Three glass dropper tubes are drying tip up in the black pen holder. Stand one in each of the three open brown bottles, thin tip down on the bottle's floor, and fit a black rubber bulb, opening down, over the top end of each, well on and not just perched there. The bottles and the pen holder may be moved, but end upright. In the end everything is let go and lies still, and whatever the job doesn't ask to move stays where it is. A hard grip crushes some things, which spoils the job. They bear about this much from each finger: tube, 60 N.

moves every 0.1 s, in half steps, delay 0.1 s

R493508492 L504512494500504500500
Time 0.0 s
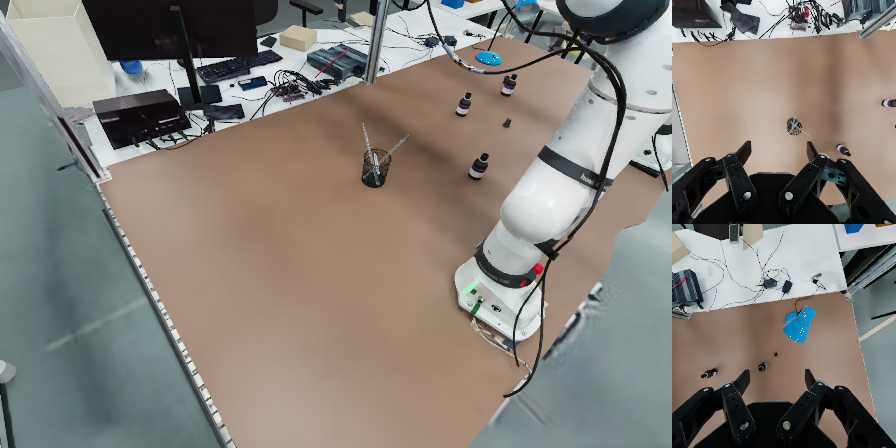C550 R734562669491598517585499552087e797526556 L518573469502600504582496558088e595522377

R485516484500496500500 L508522488500508500500
R477526472501492497500 L513536482501516502489
R475528467501488497500 L516540479501522502489
R468534461500484496495 L518548474499524503481
R465538460500480496495 L518554474499524503491
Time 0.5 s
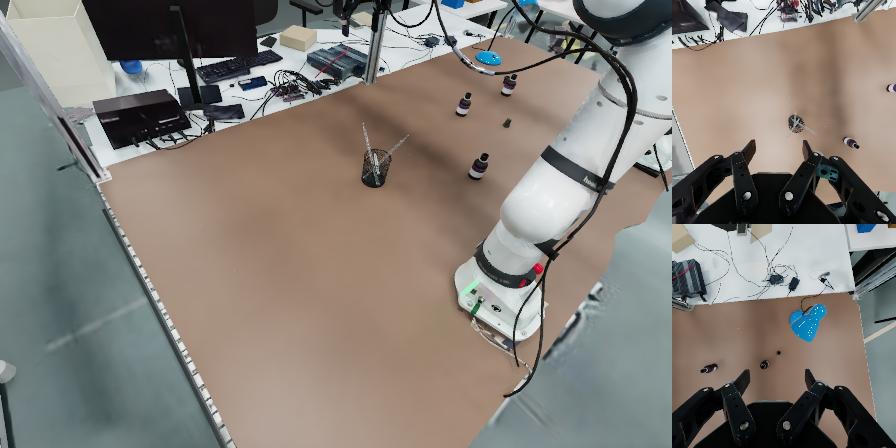C550 R728568663492598516581498558087e798525553 L521580465502600503589497546076e598521373

R465540460500478496492 L520554473501524502483
R466540461500478496500 L520552473501524502491
R468538461500476496493 L518548474501524502484
R465540460500476496500 L516548475501522502492
R467538457500478496494 L517548477501522502485
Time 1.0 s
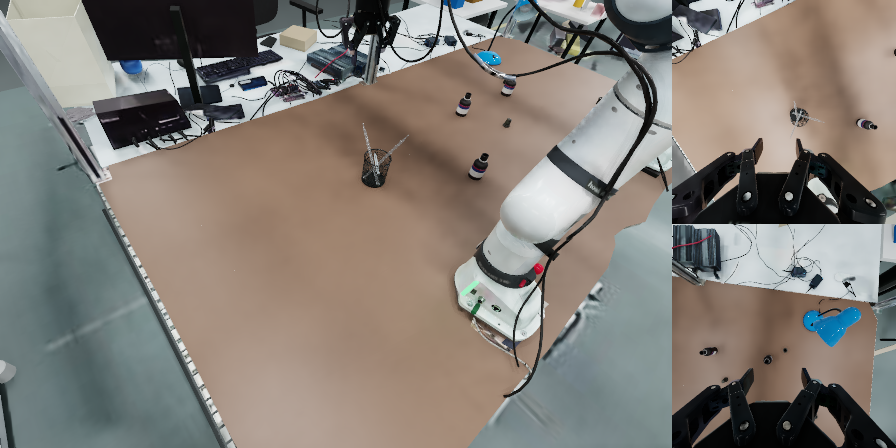C550 R720577653493599514569495573077e798523549 L526593459502600502596498527056e603519367

R467538459500478496500 L517548477501522502491
R465538460500478496493 L517546477501520502486
R466540461500478496500 L517544477501520502494
R465538460500476496493 L517544477501520502495
R465538460499476498500 L515542477501520502500
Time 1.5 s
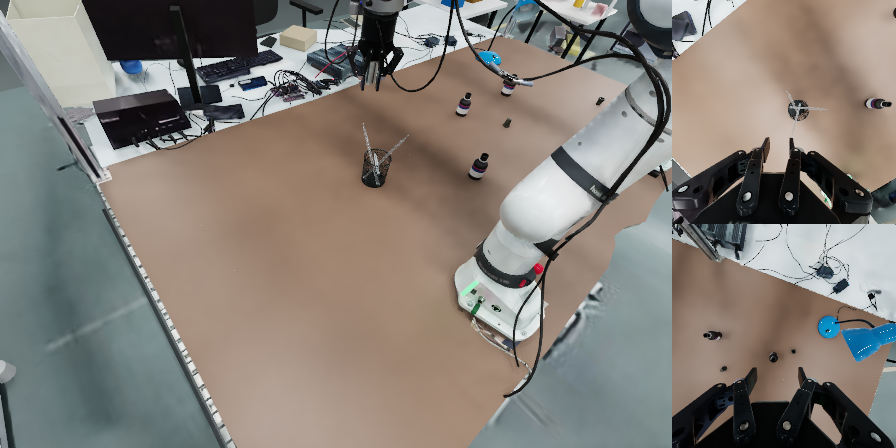C550 R709588641494599512549493587068e797523546 L531606453501600501600499505034e607519362

R466538461499478498494 L513542478501520502500
R465538460499478498500 L514540480501520502500
R463538458500476496494 L516538481499518503500
R464540460500476496500 L514538480499518503500
R464540462499478496494 L512536481500518500500
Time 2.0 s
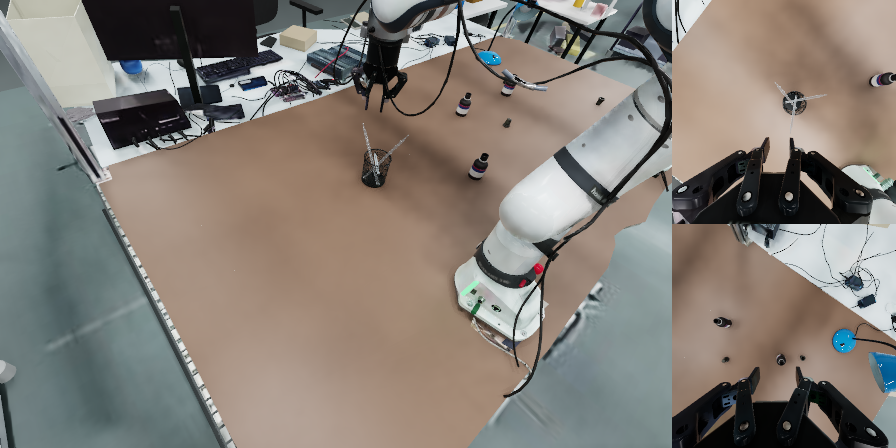C550 R699598629495599510528492596058e795523545 L534617448500600500599500487034e609519358

R464540462499478498500 L512536481500516500500
R464538462499476498500 L513534482500516500500
R464540460499476498500 L514532486501516502500
R464540462499478496500 L510532486501514502500
R464538462499478496500 L508530486501514502500
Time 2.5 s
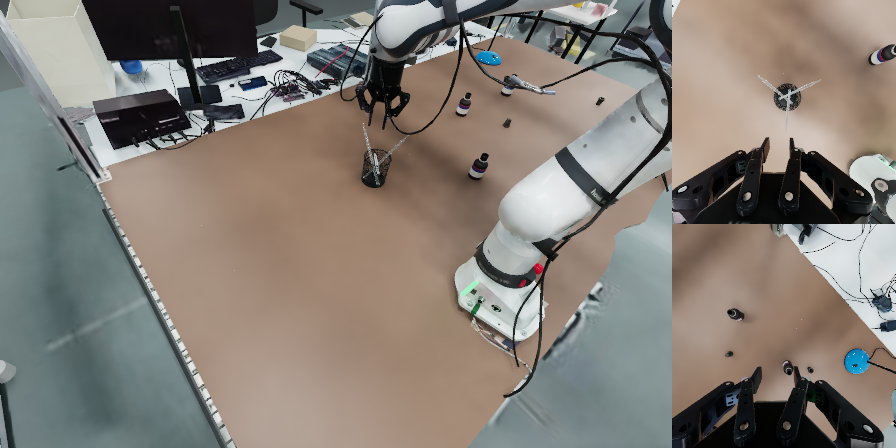C550 R691608619496600507509493599054e792524546 L537625444501600500596499474034e610519357

R464538462499476498500 L507526489500514500500
R462538461499476498500 L505522492500512500500
R464540460499478498500 L504518494500508500500
R462540461499478498500 L502518495501506502500
R462538463499476498500 L501516497
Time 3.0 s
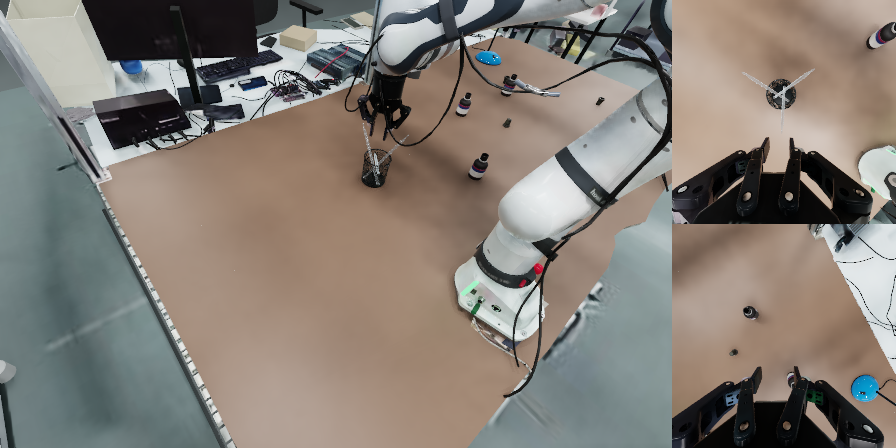C550 R680619607497600505485495599054e786526548 L539632441500600500593500463034e610519356

R464538462499476496500 L499516498500504500500
R462538463499478498500 L500514500
R462538463499478498500 L498512501
R462538463499476498500 L498510501
R462538461497476499500 L500508500
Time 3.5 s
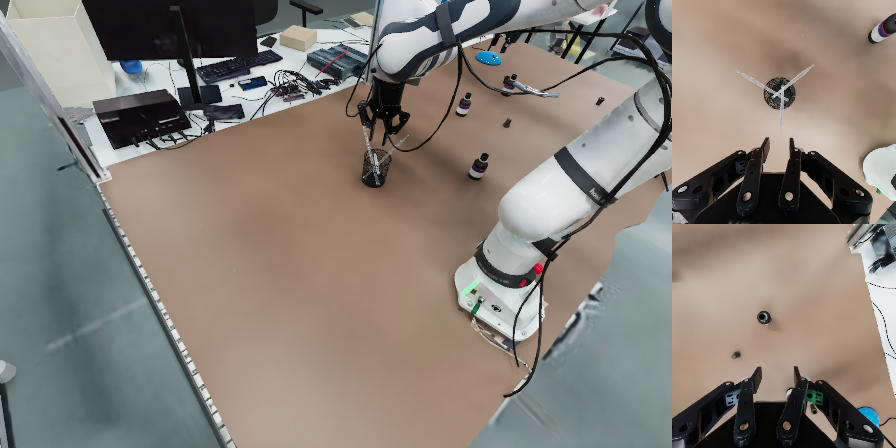C550 R672629598498600504466496594054e780529550 L540636441500600499592500461034e609519357

R461538464497478499500 L498508501
R462538463499478498500 L499508503
R462538461499476498500 L499506503
R461538459497476499500 L500506500
R466538468497482499500 L500504500
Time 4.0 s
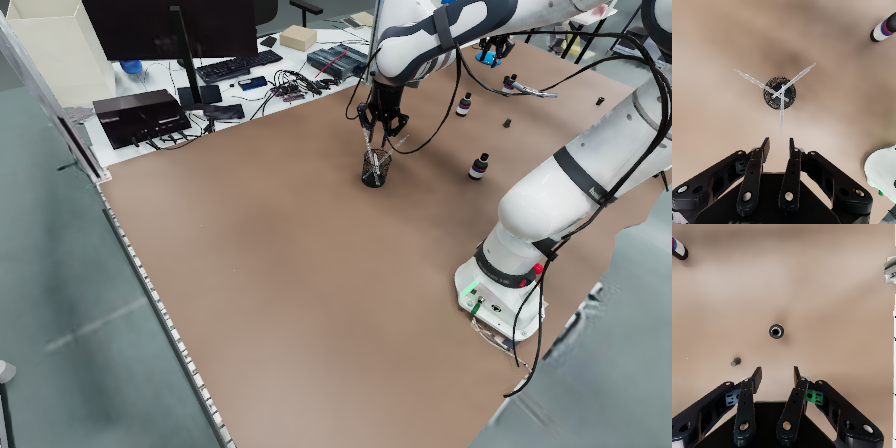C550 R661640585500600501444499583054e772535553 L539638441500600499592500461034e609519358

R469534473500486500500 L500504500
R480522482500492500500
R487520488500494500500 L500504500
R489520493
R488524492500496500500
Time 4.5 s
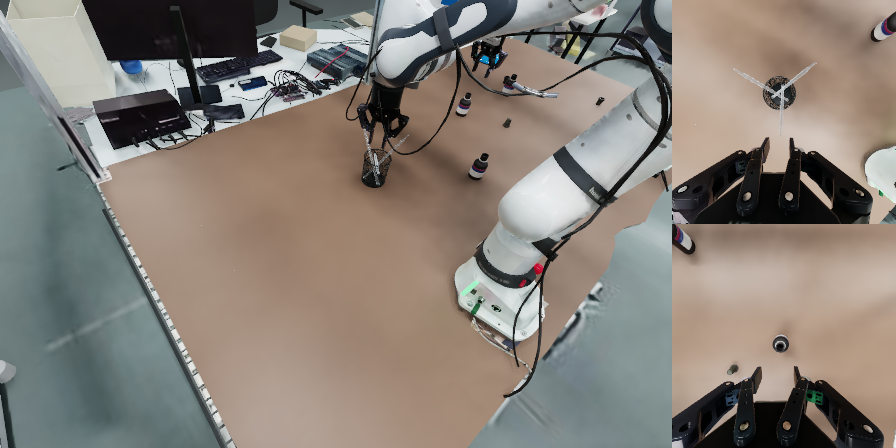C550 R656647580500600500436500577054e766539554 L539638441500600499592500461034e608519358

R492520495
R498514501 L499502503
R499512503
R499512503
R499512503
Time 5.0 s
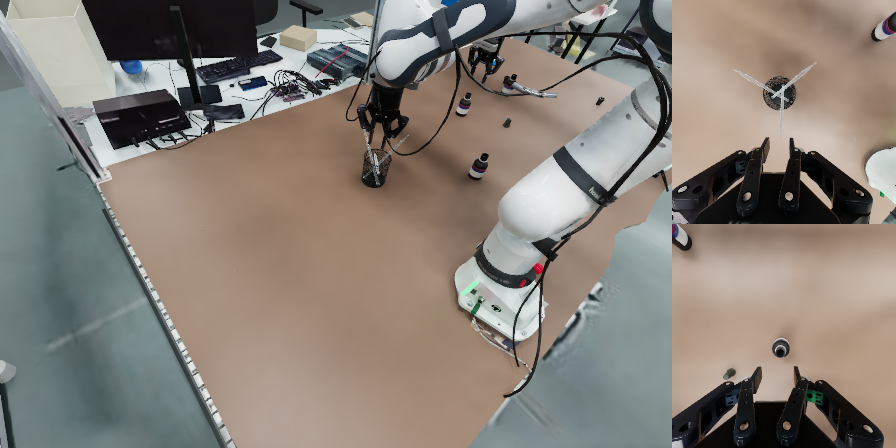C550 R655652578500600500435500576054e764541555 L539639441500600499592500461034e608519358

R501514502
R500512500
R498506501
hold
hold
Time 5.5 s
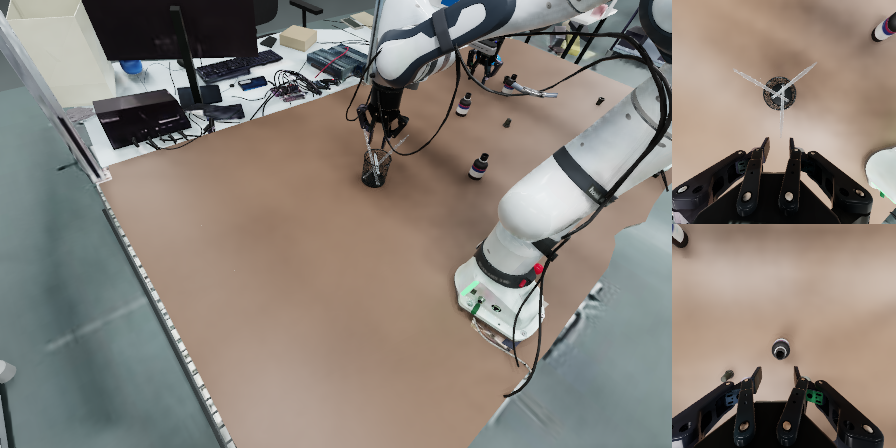C550 R655654578500600500435500576054e763542555 L539639441500600500592500461034e608519359

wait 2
R497510499 L504508505
R493518494 L506514511
R488532492 L507524519
R484538491 L508528522
R488540496 L509534524501498502500
R493538498 L509540524
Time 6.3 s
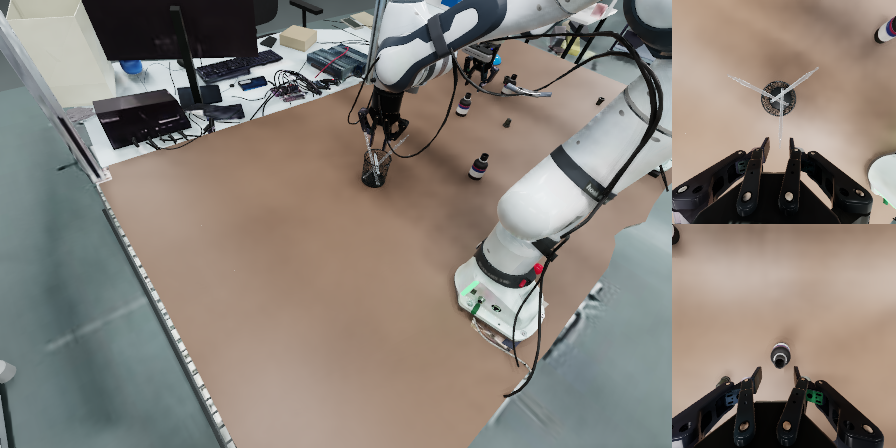C550 R653661577500600500435500576054e761545556 L541643444500600499592499460034e606519362

R498530501 L506546517
R498524501 L504544509
R500514500 L501526504
R500512500 L501520504
R500510500 L501520502
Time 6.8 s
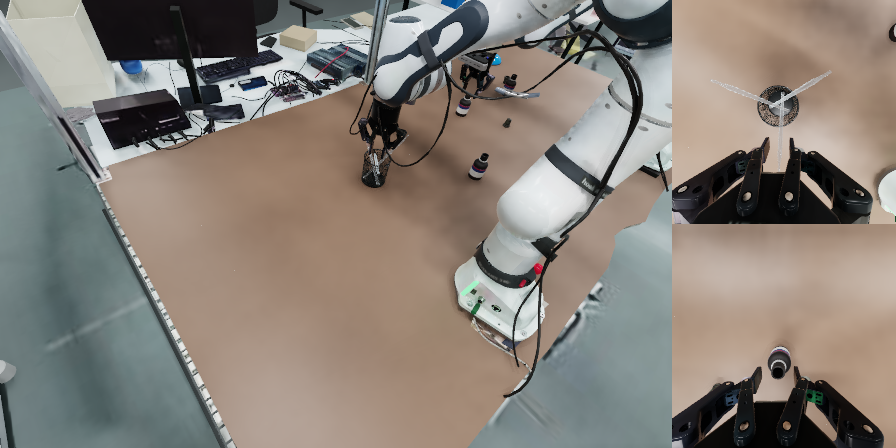C550 R652668576500600500435500576054e758548557 L542653447500600500592500461034e602520369

R498512501 L501524502
R498508501 L501520502
L500514500
L502514499
L500510500
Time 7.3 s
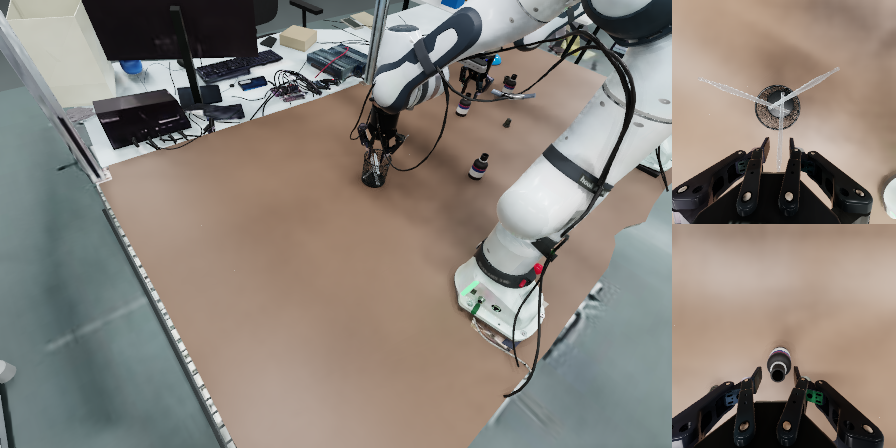C550 R652669576500600500435500576054e758549557 L542657448500600499592500461034e600520372

L501510502
L501512502
L500512500
L500506500
hold
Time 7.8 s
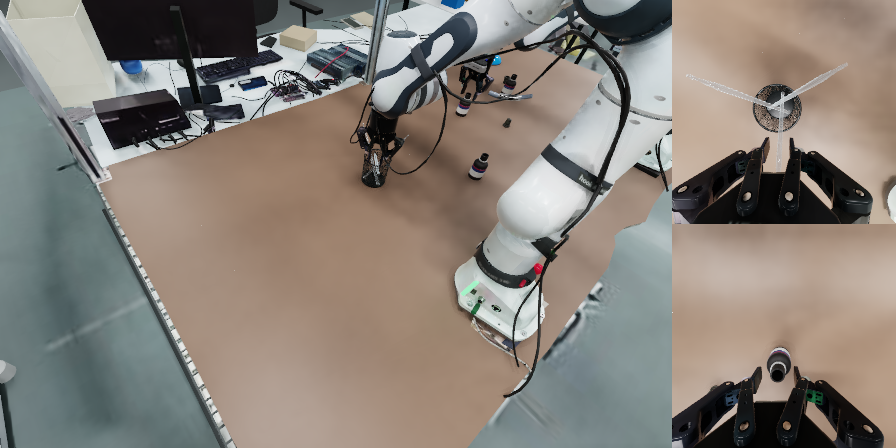C550 R652669576500600500435500576054e758549557 L542660448500600499592500461034e599521373

hold
hold
R500500500500500500460 L502500499501500502466
R500500500500500500460 L502500499501500502466
R500500500500500500460 L502500499500500500470
R500500500500500500460 L497500499500500500480
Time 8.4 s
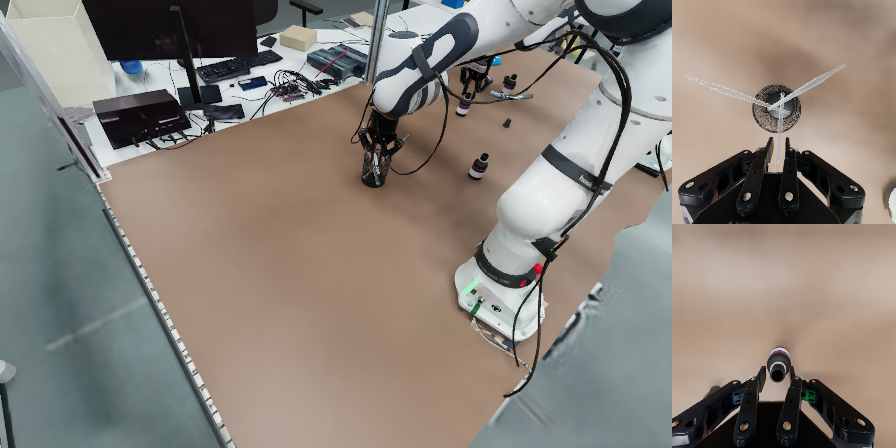C550 R652669576500600500435500576035e758549557 L543660448499600500592501461016e599521373

R500500500500500500470 L498500501500500500490
R500500500500500500477 L500500500500500500492
R500500500500500500477 L501500502500500500492
R500500500500500500477 L500500500500500500492
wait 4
R500486500 L498490494
R500474500 L495480487
R502456499 L492464478
R503448497 L492460473
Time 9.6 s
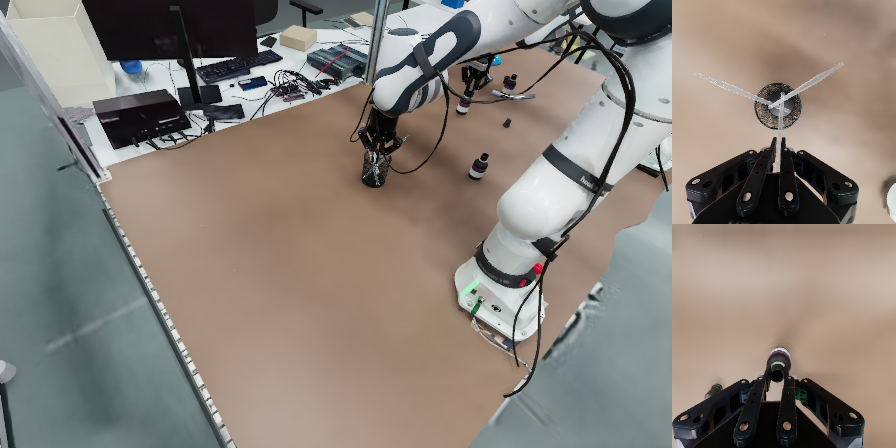C550 R652666577500600501435499576022e758548557 L542657446499600500592501461009e601520371

R497442482 L491448469
R494440466 L490436467
R489460449497510499490 L491428471
R488480445499518498490 L494428479
R490498463500514500490 L498454488
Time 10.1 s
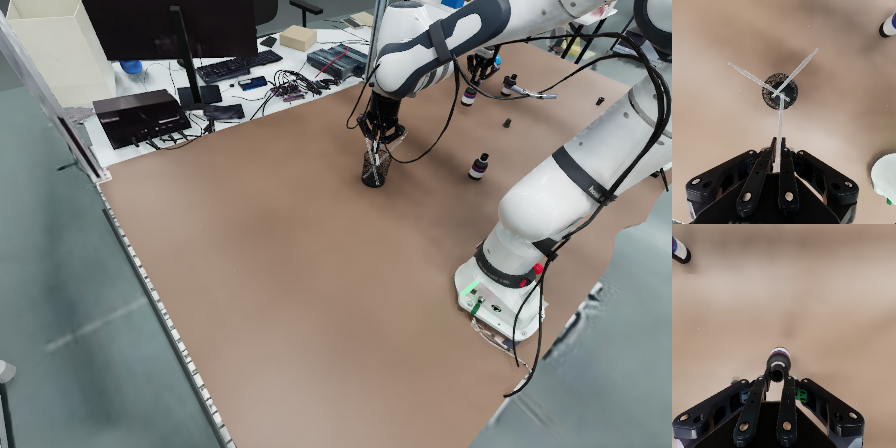C550 R650654569500600500439500579022e761543553 L539642439499600500592501461009e608519359

R490500461500516500490 L496454491
R487500456500522500490 L496444489
R489500459500514500490 L496450491
R488502457500516500490 L501456491
R488504457500524500490 L500464494
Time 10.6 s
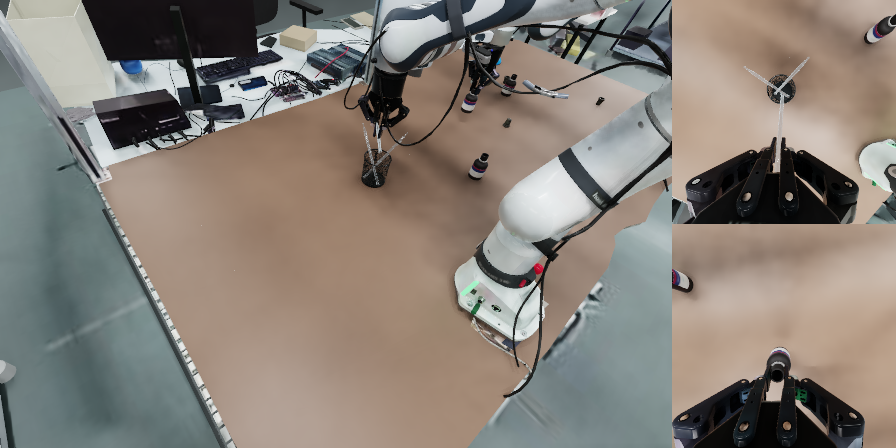C550 R648654558500600501452500588022e759544548 L538628437499600500592501461009e613519352

R482510436500524500490 L499452496
R480512431500524500490 L500454494
R483516451500526500490 L500470496
R486518463500524500490 L499480498
R490514474498514501490 L499484498
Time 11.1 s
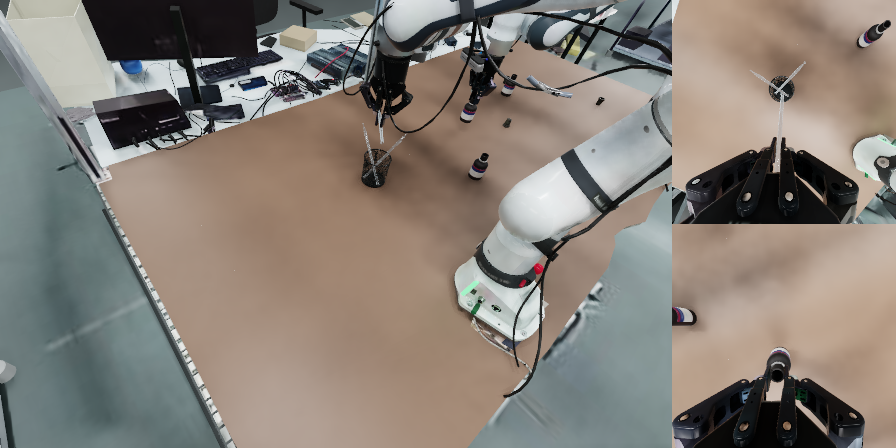C550 R644658544501600501473500596022e755546544 L538619437499600500592501461009e615519349

R494516483498508501490 L501486497
R497518493500508500490 L501488497
R497520493500508500490 L502488499
R497518493 L502490499
R498512501 L502492499
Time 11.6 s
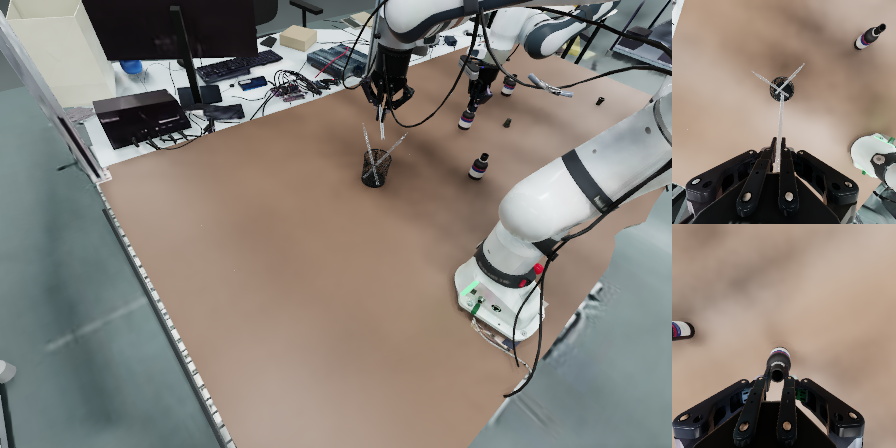C550 R643663540501600500481500598022e753548542 L538616436499600500592501461009e615519348

R499514503 L502492499
R498510501 L502494499
R497508499 L502496499
R500510500 L502494499
R500510500 L502494499
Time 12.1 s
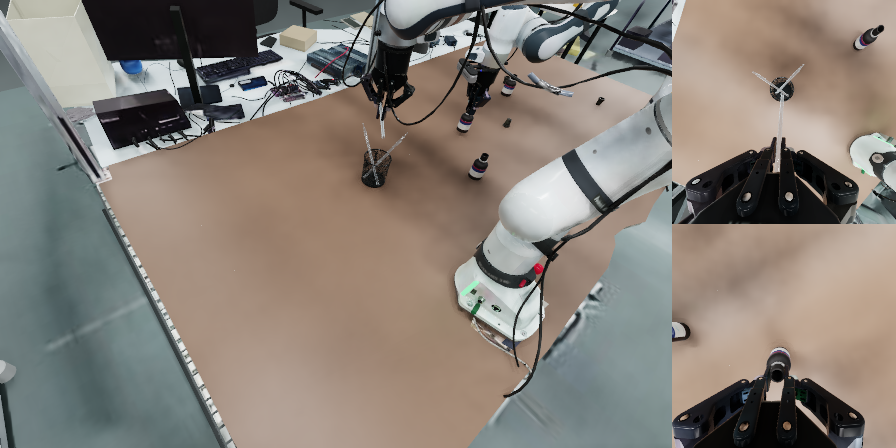C550 R643666540501600500482500598022e752549543 L538615436499600500592501461009e616520348

R498506501 L502496499
hold
R497496499
hold
hold
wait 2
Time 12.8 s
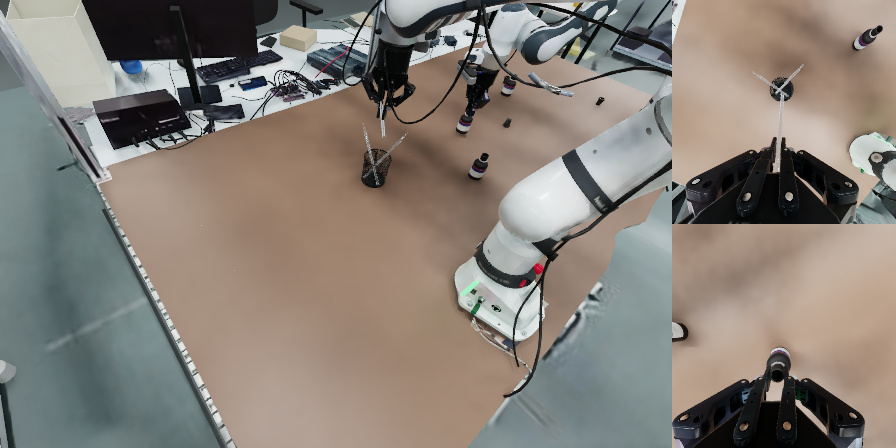C550 R643667540500600500482500598022e752550543 L538614436499600500592501461009e616520348

R500504500
R500508500
R500512500
R498512501
R498510501
R500510500
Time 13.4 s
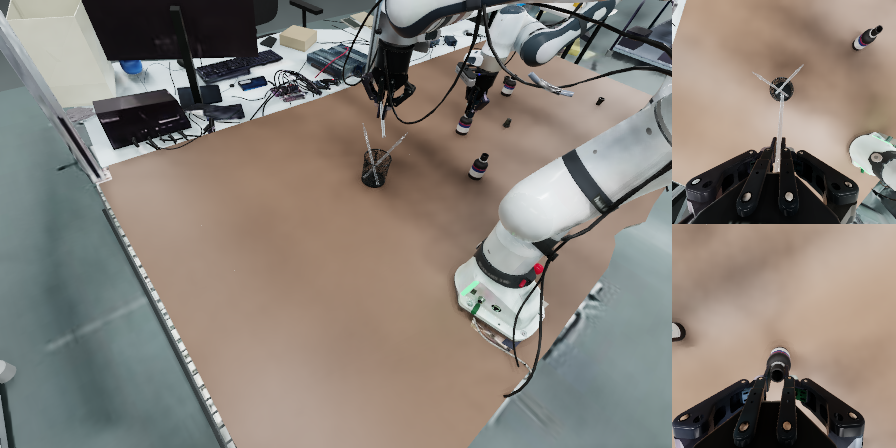C550 R643669540501600500482500598022e751550543 L538614436499600500592501461009e616520348

R500510500
R500510500
R500514500
R500500500
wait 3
R500500500500500500522
R500500500500500500522
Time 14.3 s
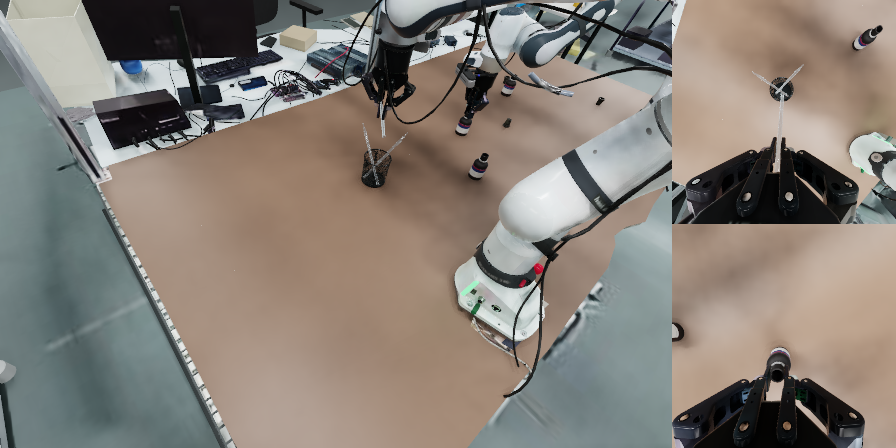C550 R643669540501600500482500598022e751551543 L538614436499600500592501461009e616520348

R500500500500500500522
R500502500500500500514
hold
hold
hold
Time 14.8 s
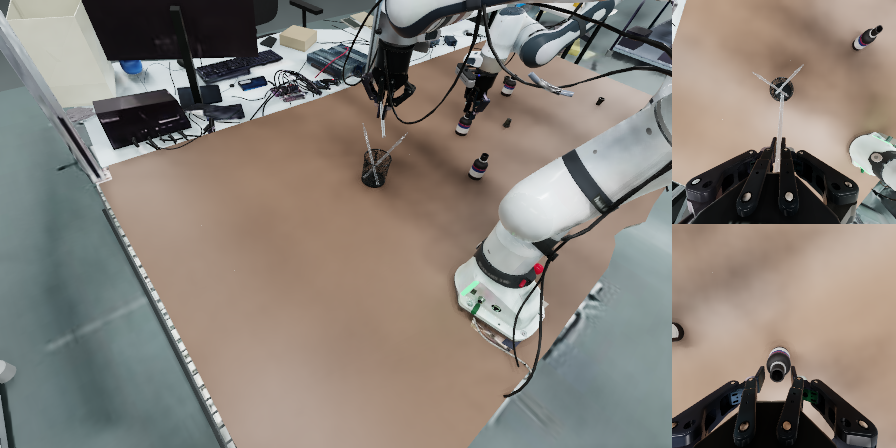C550 R643669540501600500482500598045e751550543 L538614436499600500592501461009e616520348

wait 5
R500486500 L509494507505502496492
R500472500 L519490516507504491492
R501452497 L531484525516508481492
R501442491 L536482527521512475492
R494436485495496504500 L533480524523510476492
R490434478490494508500 L530482523522510479492
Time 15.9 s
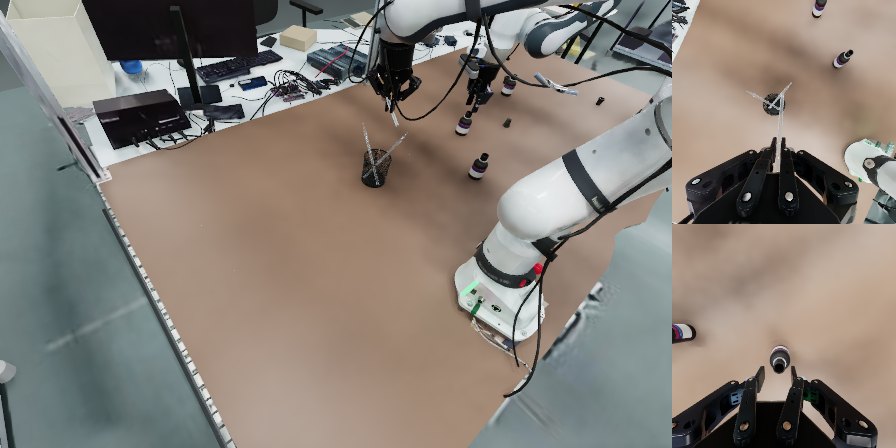C550 R642660539499600500481500598045e754547542 L544611441513598512589494455009e615520346

R493446481490494508500 L525486521517508483492
R492448479490492512500 L522488518517508483492
R488444473485490516500 L523486521519508482492
R490444474485492516500 L523486521517506483492
R492444478485490516495 L522488519518508485492
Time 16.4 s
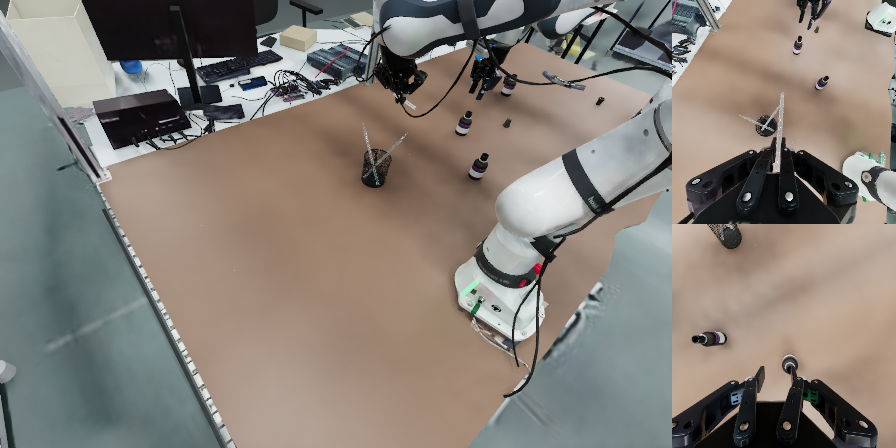C550 R638644533488599490475507596045e760541542 L550607446529592527584489447009e613520343

R485444471486488520495 L526486522520508484492
R488448475486490518500 L522488519518506485492
R491444476487492518500 L522488518518508485492
R487442471486490520500 L523484521520508484492
R488446475488490519500 L520488518518506485492
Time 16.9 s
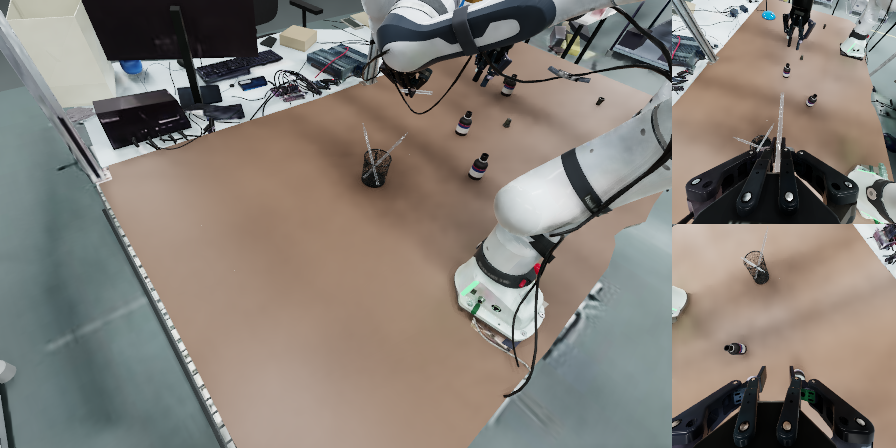C550 R633629527473593477465513593039e766536544 L557604450543582538578487439009e611520342

R491446476488490519500 L520490518518506485492
R486442473487490522500 L524486523520506484492
R489446472488492519500 L519488521518504487492
R492446473490492519500 L518488519518506487492
R488442473489490521500 L522486519520506486492
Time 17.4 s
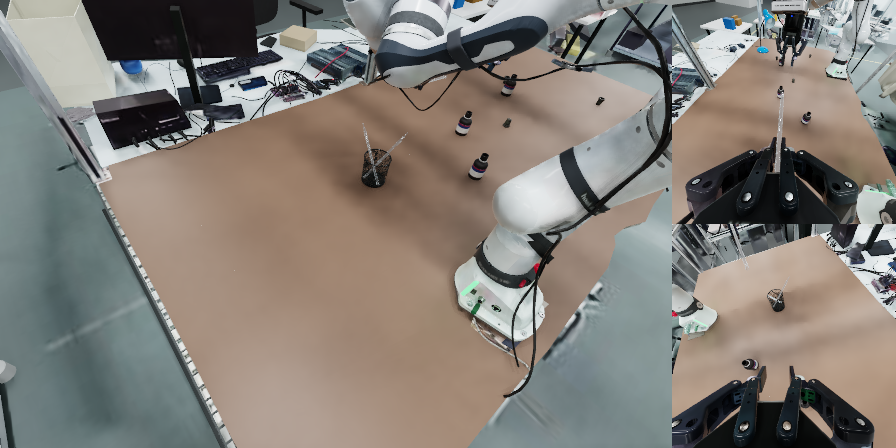C550 R629615520459584465455515588039e772532544 L562601455555568548573488433009e608520342

R486444475488492519500 L518488519518504487492
R489446476488492519500 L518488519519504488492
R486442473490492523500 L520486520520504486492
R488444475491492522500 L518490519518504487492
R491446476491492521500 L518490519519504488492
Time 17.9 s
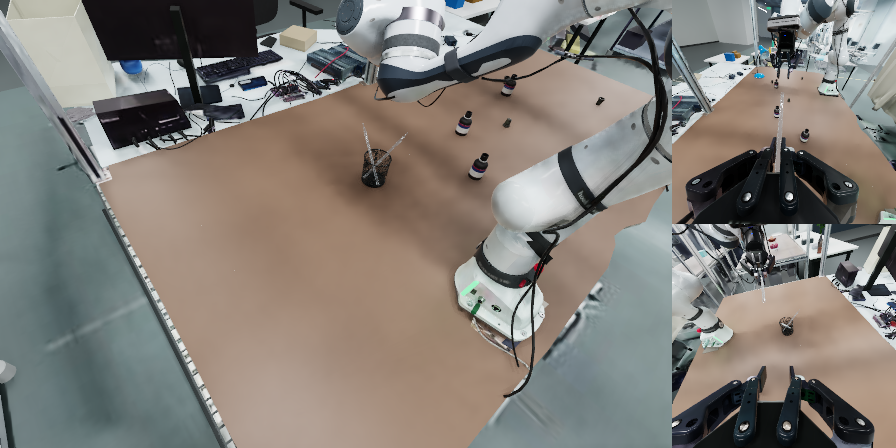C550 R624599513446571454446513583039e775530544 L568597459565552556569492428009e605520343

R487442471490492523500 L519486521521504488492
R486444475491494522500 L517488517519502488492
R486446473491494522500 L517490517517502489492
R482442470490492525500 L519486521517502489492
R484446474490494523500 L515488518515502490492
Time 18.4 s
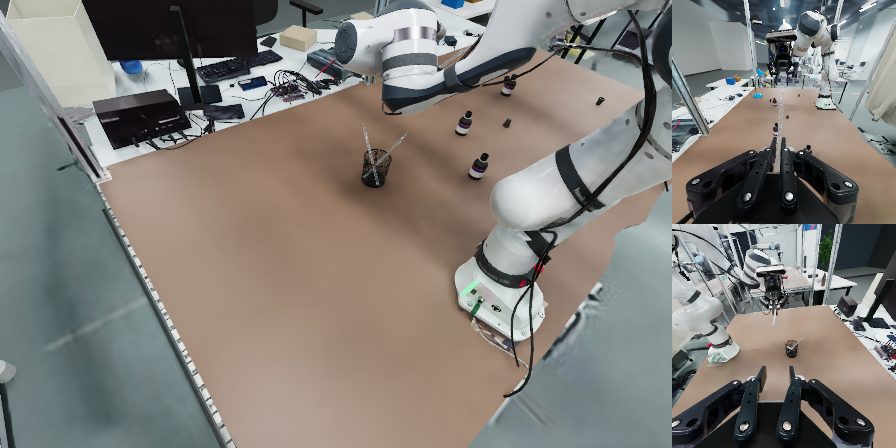C550 R620585507437555446439508579039e777530545 L573594463571535561566497425009e603520345

R482452475490494523500 L515492518511500494492
R481458473492494524500 L515490518507500495492
R483466477493496520500 L513490517506500498492
R485482482494498513500 L510492515
R483488479495498510500 L509494512
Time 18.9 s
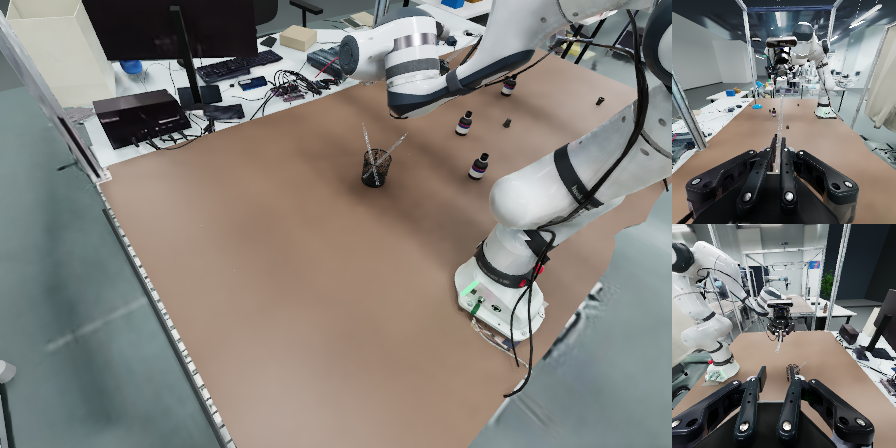C550 R616574501430539440435502576039e775532550 L577592467573527563565500424009e602520347

R481492479497498510500 L509494512
R484500485 L508494510
R488500490 L505496509
R489502489 L505496509
R490502491 L503496507
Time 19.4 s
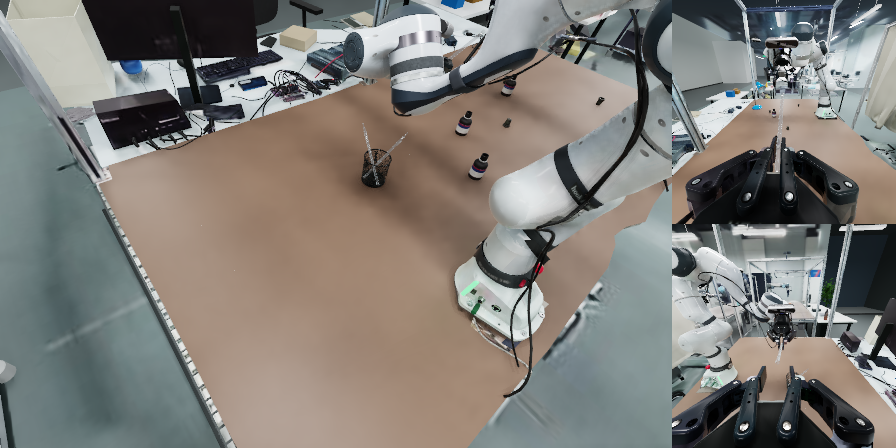C550 R612574497429534438435500576039e771535552 L580591469573527563565500424009e602520346

R490504491 L503494507
R488502492 L505494507
R491502493 L505496507
R496500495 L501498504
hold
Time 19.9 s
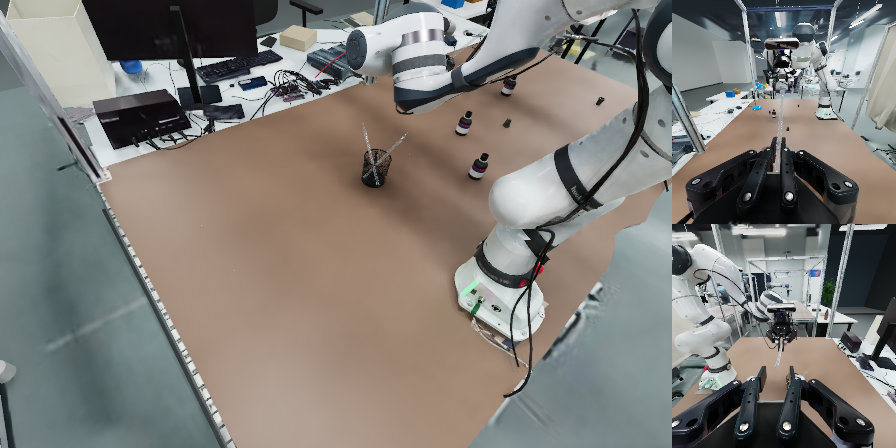C550 R610575495429534438435500576039e768537551 L581591470573527563565500424009e603520346

L499498503
L499498503
L499498503
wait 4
R495504493
R489510487500502500500
R479516478
R473520474
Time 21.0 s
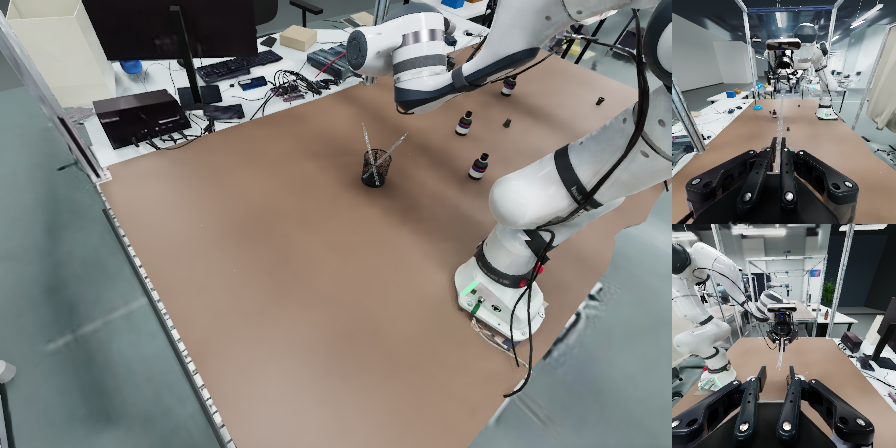C550 R609576493429534439435500576039e767538551 L581590470573527563565500424009e603520346

R466520472
R465518475
R474510482
R480508486
R481506488
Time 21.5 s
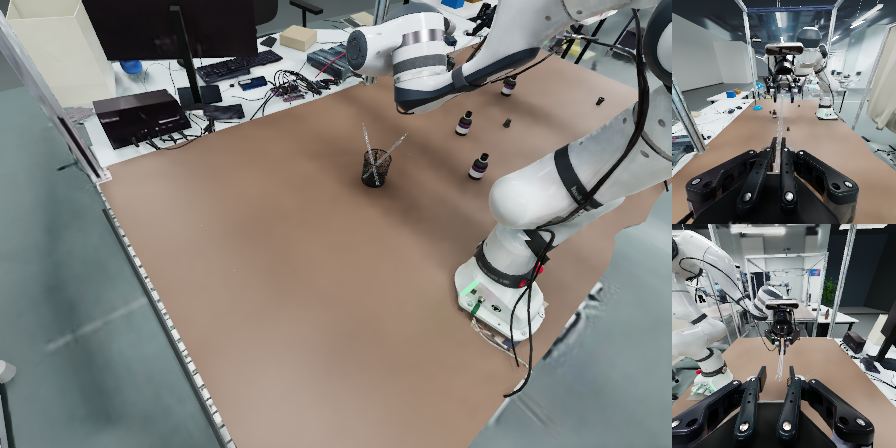C550 R602580487428534439435500576039e759543548 L581590470573527563565500424009e603520346

R479510484
R482508486
R486506492
R488506492
R489506493
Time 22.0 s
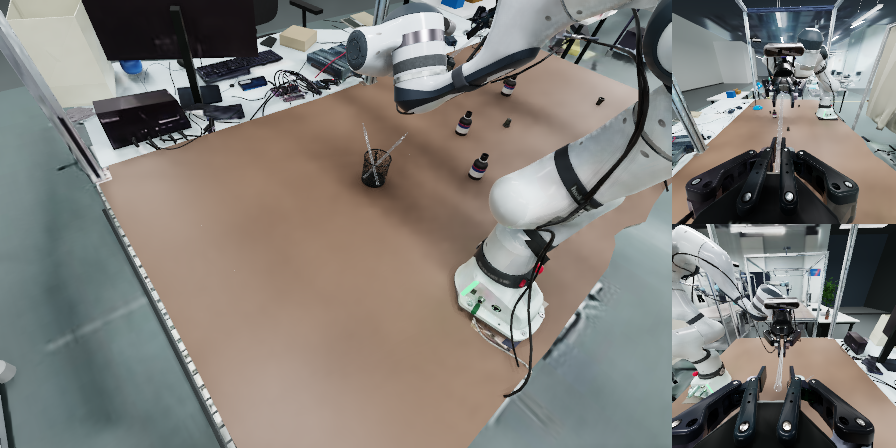C550 R598582484429534439435500576039e756546546 L581590470573527563565500424009e603520346

R489504493
R489504493
R491506493
R494504496
hold
